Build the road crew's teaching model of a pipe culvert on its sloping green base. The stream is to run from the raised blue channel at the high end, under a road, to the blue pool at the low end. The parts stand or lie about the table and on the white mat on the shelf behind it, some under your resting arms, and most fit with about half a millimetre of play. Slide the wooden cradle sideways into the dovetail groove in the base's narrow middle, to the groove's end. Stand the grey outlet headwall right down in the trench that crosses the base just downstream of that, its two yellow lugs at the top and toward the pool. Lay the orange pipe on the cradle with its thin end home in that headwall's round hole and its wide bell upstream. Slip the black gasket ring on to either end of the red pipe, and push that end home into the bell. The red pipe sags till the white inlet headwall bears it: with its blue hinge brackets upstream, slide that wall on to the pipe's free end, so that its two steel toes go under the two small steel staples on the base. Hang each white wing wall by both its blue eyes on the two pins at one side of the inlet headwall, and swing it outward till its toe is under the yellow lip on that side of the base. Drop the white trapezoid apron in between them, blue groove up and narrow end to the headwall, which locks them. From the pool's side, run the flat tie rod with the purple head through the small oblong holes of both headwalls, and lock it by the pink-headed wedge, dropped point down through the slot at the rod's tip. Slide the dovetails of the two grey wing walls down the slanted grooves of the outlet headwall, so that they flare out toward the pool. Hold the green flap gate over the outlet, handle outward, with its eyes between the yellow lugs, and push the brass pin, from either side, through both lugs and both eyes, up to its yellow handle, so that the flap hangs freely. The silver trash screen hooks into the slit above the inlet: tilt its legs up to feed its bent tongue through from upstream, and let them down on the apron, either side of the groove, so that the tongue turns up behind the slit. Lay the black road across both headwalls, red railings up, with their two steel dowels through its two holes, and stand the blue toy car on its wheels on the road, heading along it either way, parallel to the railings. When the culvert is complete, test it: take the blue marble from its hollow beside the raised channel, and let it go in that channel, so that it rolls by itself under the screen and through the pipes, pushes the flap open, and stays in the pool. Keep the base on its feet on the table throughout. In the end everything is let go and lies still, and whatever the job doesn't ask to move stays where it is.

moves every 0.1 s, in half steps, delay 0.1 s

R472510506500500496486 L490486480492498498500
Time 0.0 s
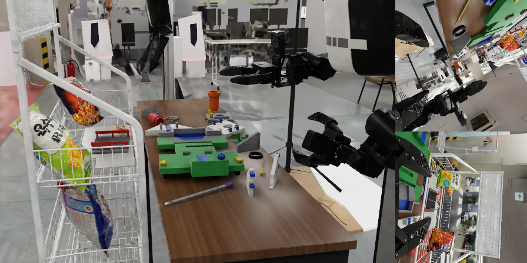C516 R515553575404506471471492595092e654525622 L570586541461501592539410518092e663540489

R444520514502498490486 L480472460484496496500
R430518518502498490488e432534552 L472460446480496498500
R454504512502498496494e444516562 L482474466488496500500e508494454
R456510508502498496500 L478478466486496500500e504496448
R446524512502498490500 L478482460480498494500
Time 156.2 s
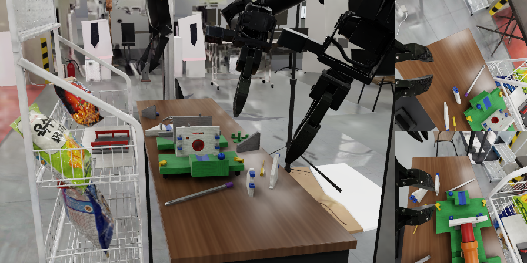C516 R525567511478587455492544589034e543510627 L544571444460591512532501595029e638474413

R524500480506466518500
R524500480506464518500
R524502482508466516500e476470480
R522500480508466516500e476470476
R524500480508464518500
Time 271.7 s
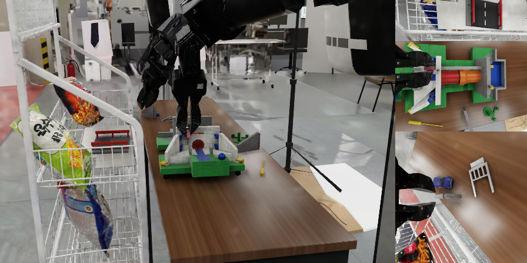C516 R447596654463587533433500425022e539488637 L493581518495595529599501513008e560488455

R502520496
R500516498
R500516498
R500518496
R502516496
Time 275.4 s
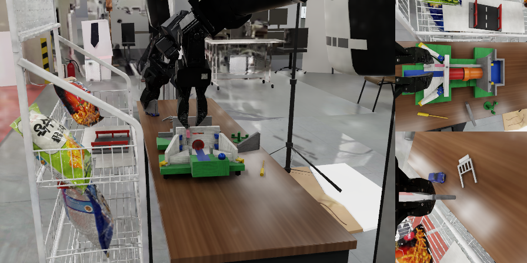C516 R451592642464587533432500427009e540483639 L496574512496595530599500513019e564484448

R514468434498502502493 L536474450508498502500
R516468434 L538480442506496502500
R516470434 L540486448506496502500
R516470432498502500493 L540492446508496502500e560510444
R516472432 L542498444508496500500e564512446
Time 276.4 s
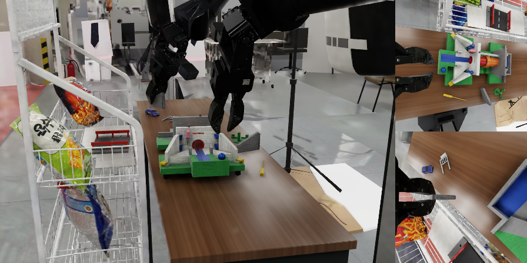C516 R461580608466588532429499429009e537477635 L515571485491591541598501519019e591483422

R516480438e484486470 L502500504
R516482436e484486466
R514482438500502502492
R514486444
R514488442498502500492
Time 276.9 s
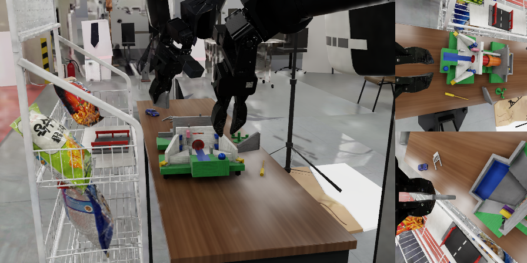C516 R465576592466588532428497431009e533475627 L516571484491591541598501519019e592484421

R518490438
R514492446498502500492
R512494454
R510496460500504500492
R510496458
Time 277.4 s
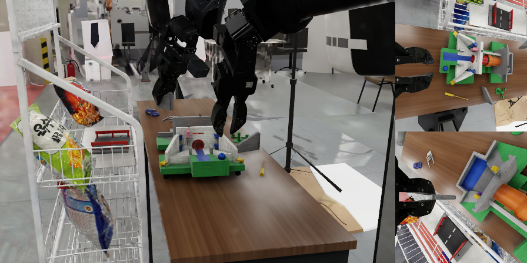C516 R470574578467589532427497432009e530476619 L516571485491591541598501519019e592484421

R506496470
R502506486
R498514496
R496518502
R496514500
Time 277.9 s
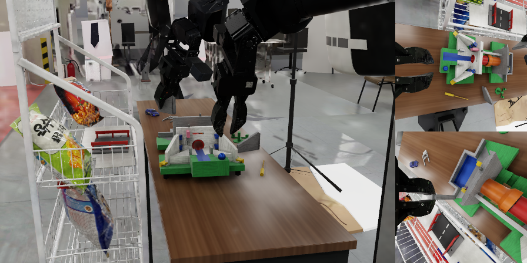C516 R471576572467589532427497432009e529478614 L516571485491591541598501519019e592484421

R498512500
R498512502
R496512502500502502492
R496508502
R496502502
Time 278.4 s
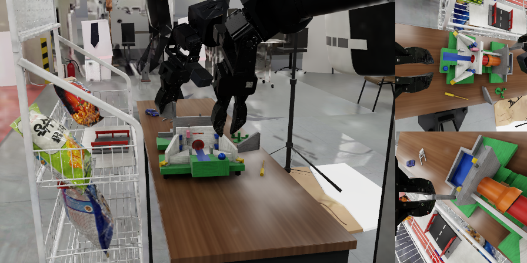C516 R472580571467589532426497432009e529480612 L516571485491591541598501519019e592484421

R494498504
R494498504
R494498504
R496498502
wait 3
R502504498
R504508496
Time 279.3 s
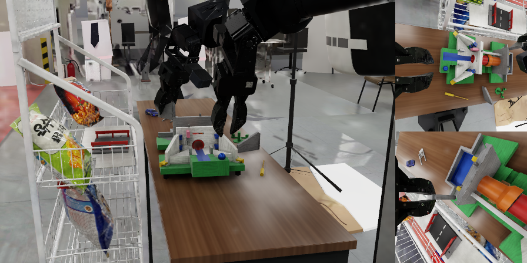C516 R471580571467589532426497433009e529481612 L516571485491591541598501519019e592484421

R508512492
R508512492
R506510492
R506508494
R504504496
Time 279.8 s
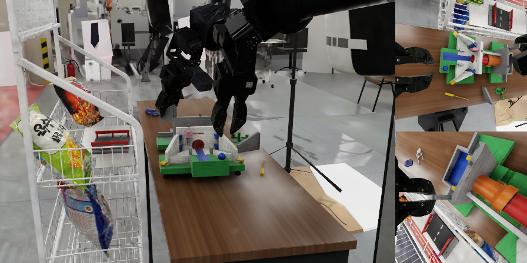C516 R472582570467589532426497433009e529482611 L516571485491591541598501519019e592484421

R502502498
hold
hold
hold
R502502498
R502502498
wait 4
R500502500
R502504500
R502506500
R500504500
R500504500
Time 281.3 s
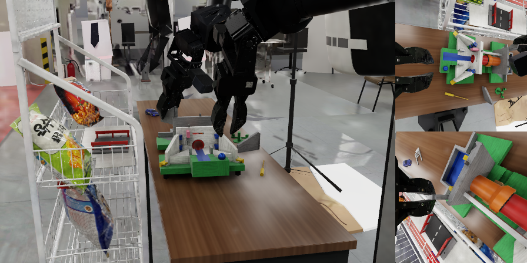C516 R473583569467589532426497433009e529483610 L516571485491591541598501519019e592484421

R500506500
R500508500
R500508500
R500508500
R500508500
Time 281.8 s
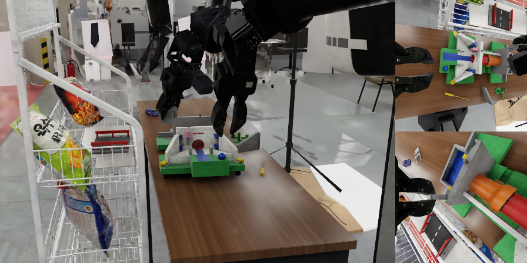C516 R473584569467589532426497433009e529483610 L516571485491591541598501519019e592484421

R500506500
hold
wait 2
R502496500502500502492
R502492500506500504492
R502490500508500504492
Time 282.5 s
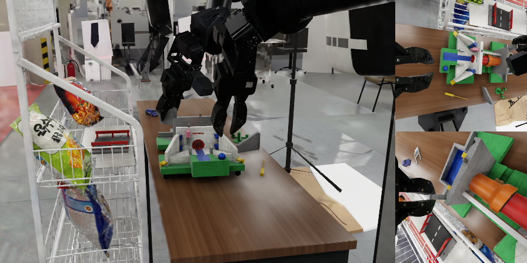C516 R473585570466588533426497433009e529484609 L516571485491591541598501519019e592484421

R500488502506500506492
R500492502
hold
hold
hold
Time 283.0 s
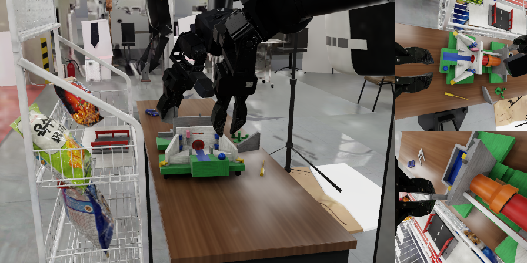C516 R473583570463586536426497433009e528483607 L516571485491591541598501519019e592484421

R500496500
R500496500
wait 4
R500500500
R498502500
R498504500
R498506500
R500506498
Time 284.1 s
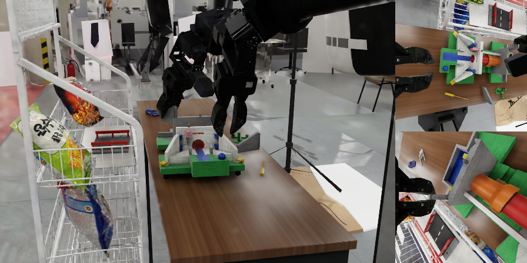C516 R473583570463586536426497433009e528483607 L516571485491591541598501519019e592484421

R500506498
R500506498
R500508496
R500508496
R500508496
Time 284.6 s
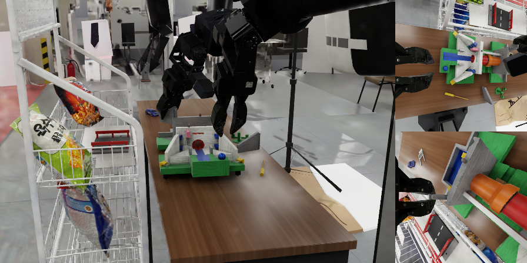C516 R473584570463586536426497433009e528483607 L516571485491591541598501519019e592484421

R500506498
R500504498
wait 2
R502498500
R500494500502500500493
R500490500
R500488500
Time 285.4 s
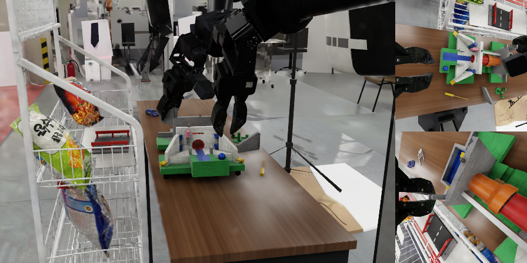C516 R473584570464586537426497433009e528484606 L516571485491591541598501519019e592484421

R500492500
R500496502
hold
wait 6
R500500502502500502492
hold
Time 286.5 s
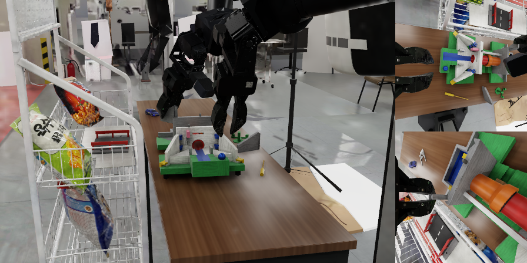C516 R473582570463585537426497433009e528483606 L516571485491591541598501519019e592484421

hold
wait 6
R500502500
hold
R500504500
R500504500
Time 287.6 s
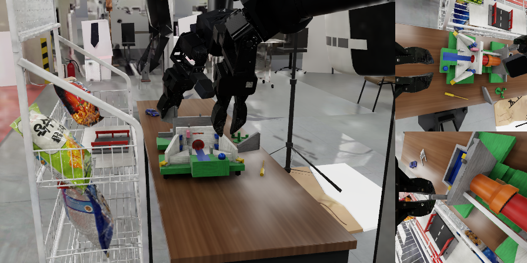C516 R473583570463585538426497433009e528483606 L516571485491591541598501519019e592484421

R498504500
R498504500
R498504500
R498504498
R498506500
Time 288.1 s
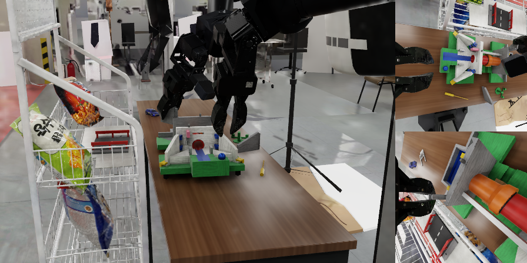C516 R473584570463585538426497433009e528484606 L516571485491591541598501519019e592484421

R498506500
R498506500
R498506500
hold
hold
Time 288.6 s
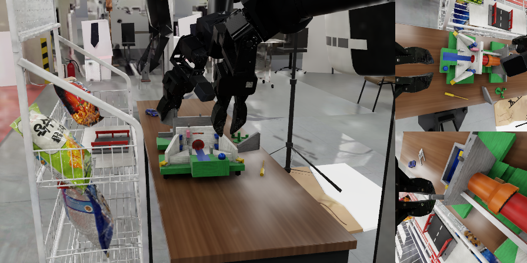C516 R473585570463585538426497433009e528484605 L516571485491591541598501519019e592484421

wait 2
R500504500
R500506500
R500506500
R500508500
R500508500
R500508500
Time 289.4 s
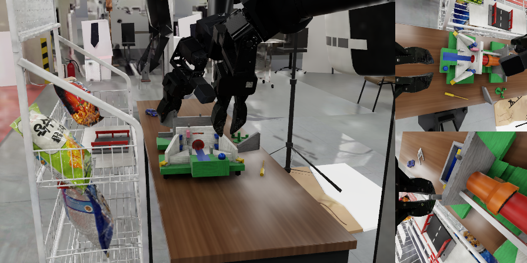C516 R472586569463585538426497433009e529485605 L516571485491591541598501519019e592484421

R500504500
hold
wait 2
R500508500
R500514500
R500518500
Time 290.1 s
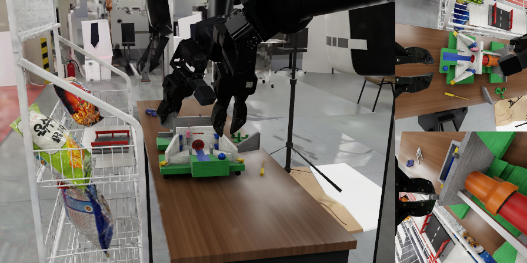C516 R472588569462585538426497433009e529486604 L516571485491591541598501519019e592484421

R500518500
R500518500
R500518500
R500512500
R500510500
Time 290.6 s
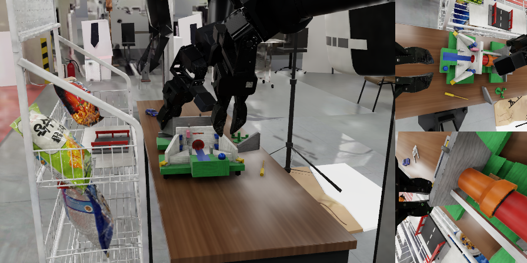C516 R472592569462585538426497433009e529489603 L516571485491591541598501519019e592484421

R500512500
R500512500
R500510500
R500512500
R500508500
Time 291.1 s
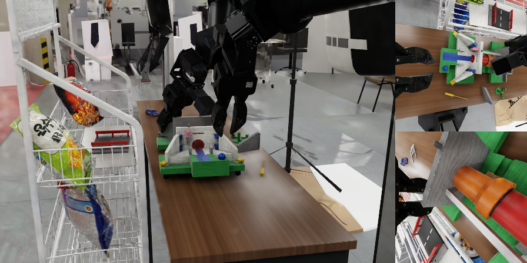C516 R472594569462585538426497433009e529491602 L516571485491591541598501519019e592484421

hold
hold
hold
R500500502498500500518
R500500502498500500518
R502500500500500500516
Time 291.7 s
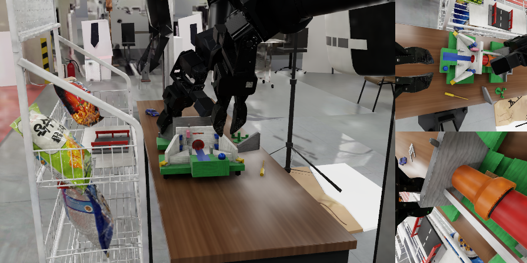C516 R472595570463585537426497433019e530492602 L516571485491591541598501519019e592484421

R502500496500500500507
hold
hold
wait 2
R500470502
R500442502
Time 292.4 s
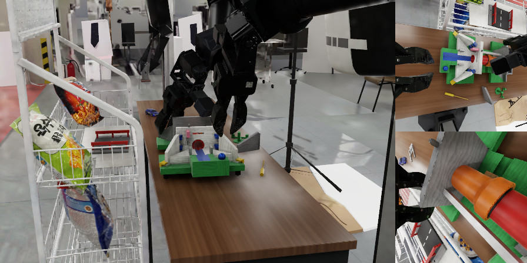C516 R473595569463585537426497433026e530490603 L516571485491591541598501519019e592484421

R510412494496492496508
R528404488496484490508
R544412482494474484506
R554428476494468480500
R560454482494466480500
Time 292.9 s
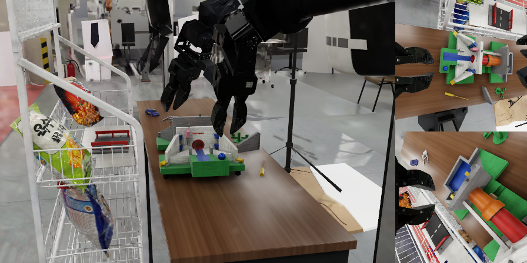C516 R480575568467589531435502424032e529476613 L516571485491591541598501519019e592484421

R560472478494466482500
R564490482496466482500
R562494480496466482500
R560496482496466480500
R560498482498468480500
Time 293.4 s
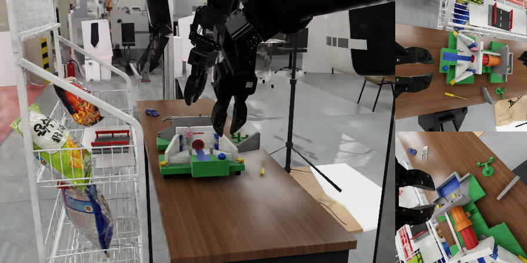C516 R496571564476595519461508408033e532469623 L516571485491591541598501519019e592484421

R558496482496468482500
R560498482496466482500
R558498484496466482500
R560498482496466482500
R558498484496468482500e500486496
